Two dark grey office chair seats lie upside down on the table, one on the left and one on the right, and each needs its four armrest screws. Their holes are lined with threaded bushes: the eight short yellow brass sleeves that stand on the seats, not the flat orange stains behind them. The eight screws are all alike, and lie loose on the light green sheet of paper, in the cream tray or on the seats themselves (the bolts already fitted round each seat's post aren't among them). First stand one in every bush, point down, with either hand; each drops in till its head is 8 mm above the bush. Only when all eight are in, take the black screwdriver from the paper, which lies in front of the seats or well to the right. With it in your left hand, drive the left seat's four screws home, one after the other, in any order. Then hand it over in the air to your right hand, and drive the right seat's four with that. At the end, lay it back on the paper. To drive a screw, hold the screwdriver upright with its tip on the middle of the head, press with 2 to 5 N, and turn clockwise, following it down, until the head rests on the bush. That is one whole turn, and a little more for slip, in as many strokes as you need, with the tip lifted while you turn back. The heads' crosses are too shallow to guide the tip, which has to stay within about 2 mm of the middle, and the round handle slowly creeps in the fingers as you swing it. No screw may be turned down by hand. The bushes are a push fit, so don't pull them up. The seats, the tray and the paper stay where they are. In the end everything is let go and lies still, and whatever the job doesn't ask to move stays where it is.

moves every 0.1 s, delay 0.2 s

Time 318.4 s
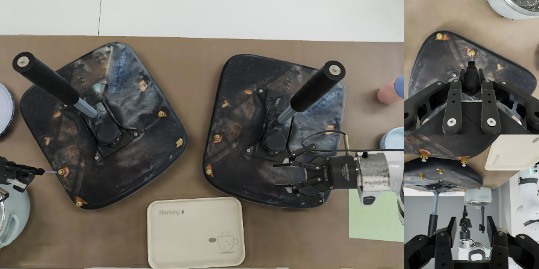C581 R548659245409542495505499400045e604580140 L397661247500600499413500550026e402581128

hold
L499502501
L499503501
L499504501
L499505501
L499506502
L499506502
L499505503
L499504504
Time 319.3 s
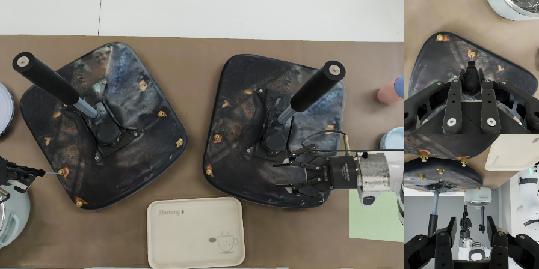C581 R548659245409542495505499400045e604580140 L397662246500600498413501550026e402581128

L499503505
L499503505
L499503504
L499502503e506500501
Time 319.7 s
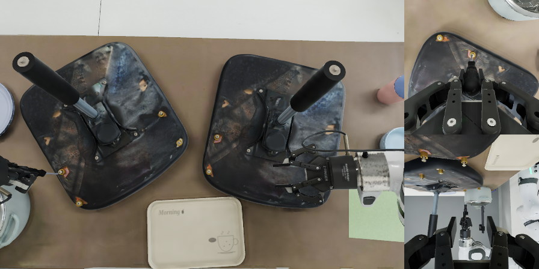C581 R548659245409542495505499400045e604580140 L397663247500600499413501550026e402581128

L499502502e507500501
hold
L503502501
L505502501
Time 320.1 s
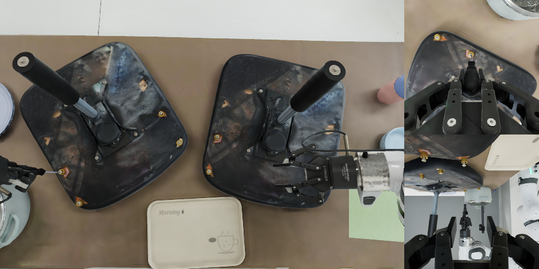C581 R548659244409542495505499400045e604580140 L396663247499600500413499550026e403581128

L505502501
L504502501
L504501501
L504501501
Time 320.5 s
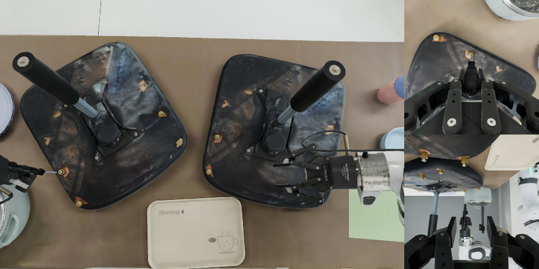C581 R548659244409542495505499400045e604580140 L396664247498600500414499550026e404581128

L503501501
L502502501
L501502501
L500502501
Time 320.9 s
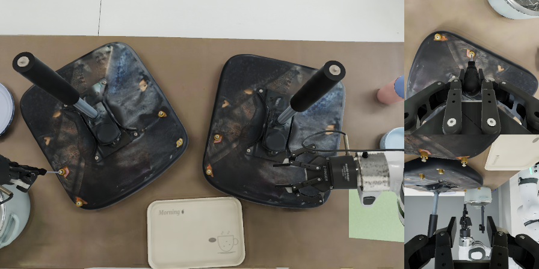C581 R548659244409542495505499400045e604580140 L397664247500600500414500550026e404581128

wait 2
L500502501
L500502501
L500502501e506500502
L500502501e506500502
L499503501
L500502500
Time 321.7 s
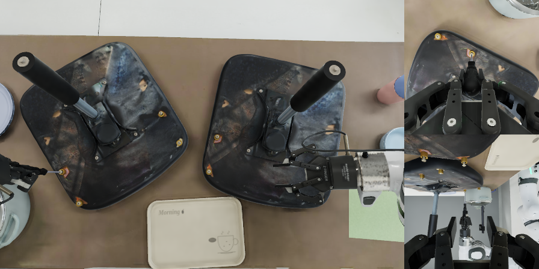C581 R548659244409542495505499400045e604580140 L397664247500600500414500550026e404581128

L500502500
L500502500
L500502500
L500502500
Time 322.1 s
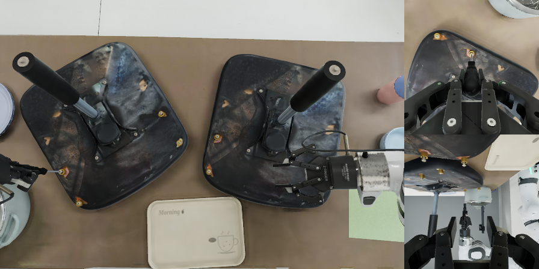C581 R548659244409542495505499400045e604580140 L397664247500600500414500550026e405581128

L500502500
L500502500
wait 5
Le500500501
L500502499500504500490e500500501
L500502499500510500490e500500501
L500502499500516500490e500500501
L500502499500521500490e500500501
L500502499500525500490e500500501
L500502499500529500490e500500500
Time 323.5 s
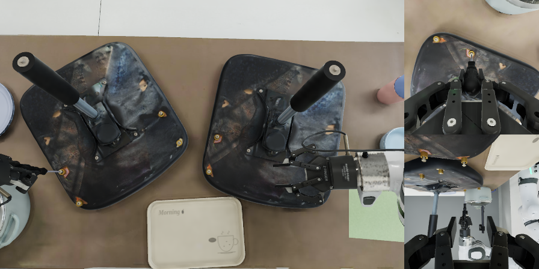C581 R548659244409542495505499400045e604580140 L397664247500600500420500559026e405581128

L501502499500532500490e500500500
L501502499500535500490e500500500
L501502499500537500490e500500500
L501502499500538500490e500500500
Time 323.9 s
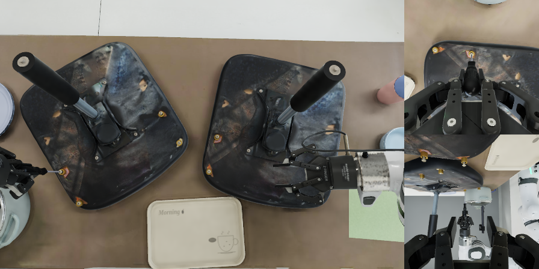C581 R548659244409542495505499400045e604580140 L397664247500600500442500581026e405581128

L501502499500537500490e500500500
L501502499500536500490e500500500
L501502499500534500490e500500500
L501502499500532500490e500500500
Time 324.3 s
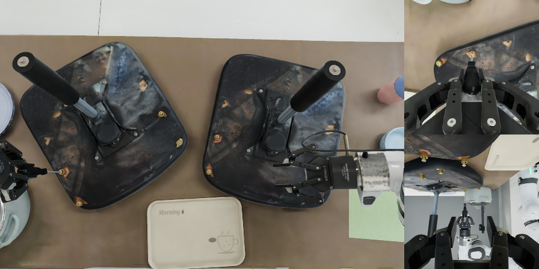C581 R548659244409542495505499400045e604580140 L397665247500600500477500597026e405581128

L501501499500528500490e500500500
L501501498500524500490e500500500
L501501498500519500490e500500500
L501501498500513500490e500500499
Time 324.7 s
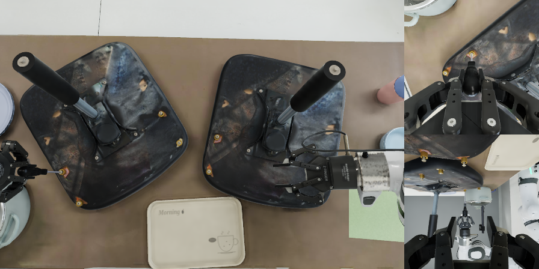C581 R548659244409542495505499400045e604580140 L397665247500600500510500599026e405581128

L501501498500507500490e500500499
L501501498
L501501498
L501501498
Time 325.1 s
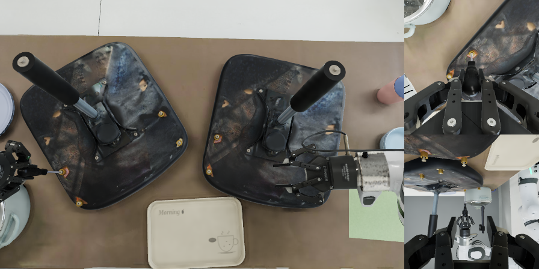C581 R548659244409542495505499400045e604580140 L397665247500600500524500597026e405581128

L501501498
L501501498
L501501498
L501501498
L501501498
L501501498
L501501498500501500490e500500499
L501501498500504500490e500500499
L501501498500510500490e500500500
L501501499500515500490e500500500
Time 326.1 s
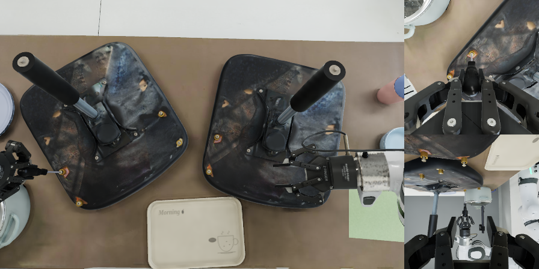C581 R548659244409542495505499400045e604580140 L397665247500600500525500597026e405581128

L501501499500521500490e500500500
L501501499500525500490e500500500
L501501499500529500490e500500500
L501501499500533500490e500500500
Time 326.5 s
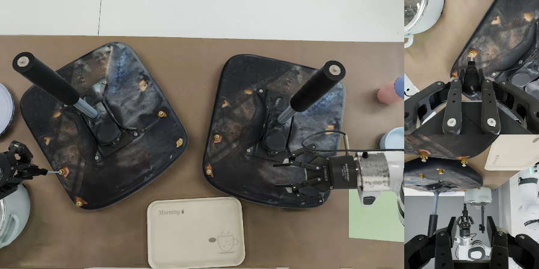C581 R548659244409542495505499400045e604580140 L397665247500600500541500591026e405581128

L501501499499535500490e500500501
L500501499499537500490e500500501
L500501499499537500490e500500501
L500500500499537500490e500500501
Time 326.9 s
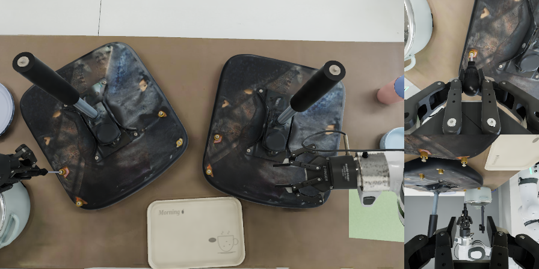C581 R548659244409542495505499400045e604580140 L397665247500600500569500572026e405581128

L500500500499536500490e500500502
L500500500500534500490e500500502
L500500500500532500490e500500502
L500500501500528500490e500500502
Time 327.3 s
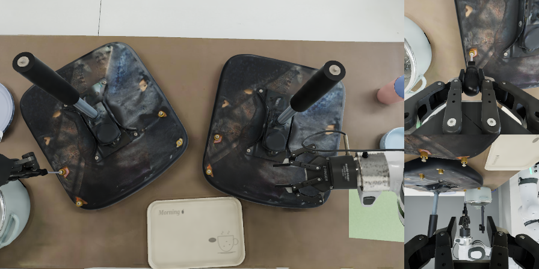C581 R548659244409542495505499400045e604580140 L397665247500600500592500540026e405581128

L500500501500524500490e500500502
L500500501500518500490e500500502
L500500501500512500490e500500502
L500500501500507500490e500500502
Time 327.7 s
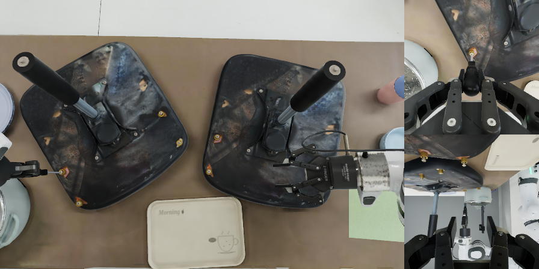C581 R548659244409542495505499400045e604580140 L397665247500600500599500512026e405581128

L500500501500503500490
hold
hold
hold
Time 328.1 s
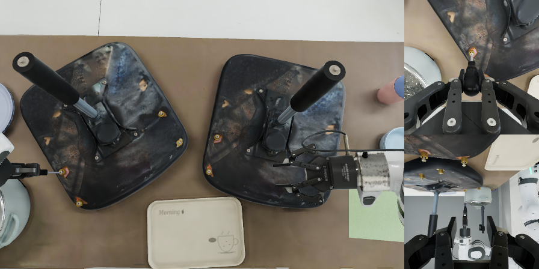C581 R548659244409542495505499400045e604580140 L397665247500600500600500504026e405581128

L500500501500502500490e500500502
L499500501500505500490e500500502
L499500501500510500490e500500502
L499500501500515500490e500500502
L499500501500520500490e500500502
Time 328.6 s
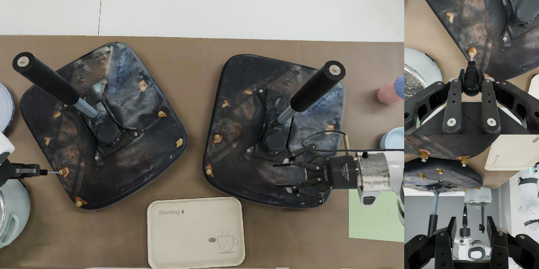C581 R548659244409542495505499400045e604580140 L397665247500600500600500500026e405581128

L499500501499525500490e500500503
L500500501499529500490e500500503
L500500501499533500490e500500503
L500500501499535500490e499500503
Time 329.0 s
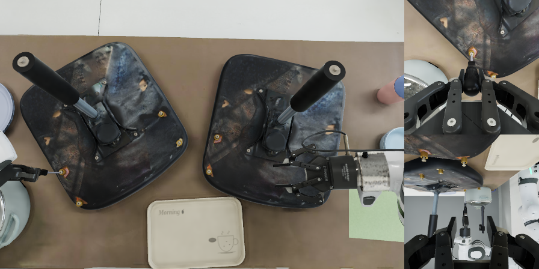C581 R548659244409542495505499400045e604580140 L396665247500600500598500479026e405581128

L499500501499536500490e499500503
L499500501499537500490e499500503
L499501501499537500490e499500503
L499501502499536500490e499500503
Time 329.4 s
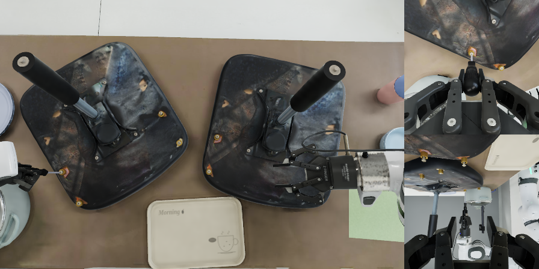C581 R548659244409542495505499400045e604580140 L396665247500600500583500445026e406581129

L500501502499534500490e499500503
L500501502499532500490e499500503
L500501502499528500490e499500503
L500501502499524500490e499500503
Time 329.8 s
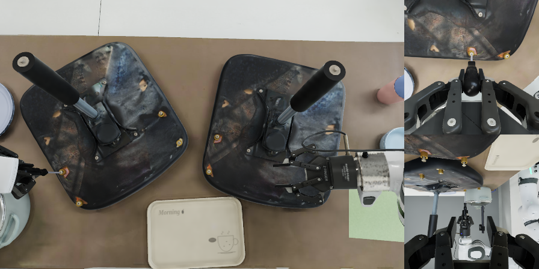C581 R548659244409542495505499400045e604580140 L396666247500600500557500418026e405581129

L500501502499519500490e499500503
L500501502499513500490e499500503
L500500502499507500490e499500503
L500500502499503500490
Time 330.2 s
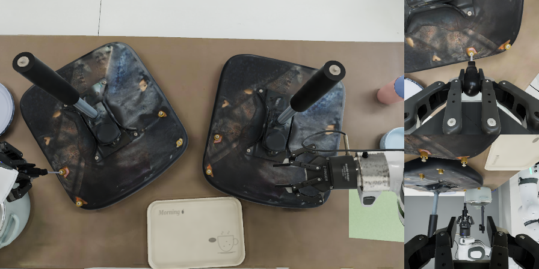C581 R548659244409542495505499400045e604580140 L396666247500600500535500406026e405581129

hold
hold
hold
hold
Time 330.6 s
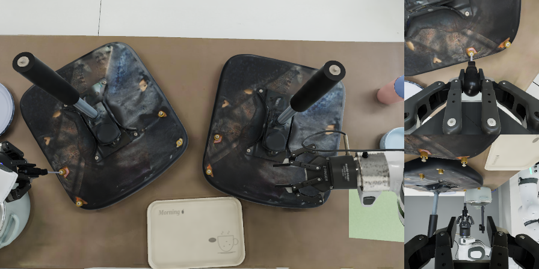C581 R548659244409542495505499400045e604580140 L396666247500600500531500405026e405581129

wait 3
L499500502499501500490e499500503
L499500502499505500490e499500503
L499500502499510500490e499500503
L499500502499515500490e499500503
L499500501499520500490e499500503
L500501501499525500490e499500503
L500501501499530500490e499500503
